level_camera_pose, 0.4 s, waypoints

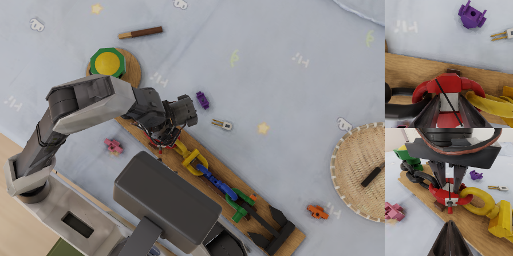R -91 1145 119, 4 73 68, 100 0 -6, 0. L -86 1141 199, 1 100 1, 86 0 -50, 27. Camera 1190, 0 98 18, 100 0 0
R477786280504573568600500494000 L479785300501600501586500450027

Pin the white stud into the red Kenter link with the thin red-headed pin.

R478787285504573568600500494000 L479785300501600501586500450000
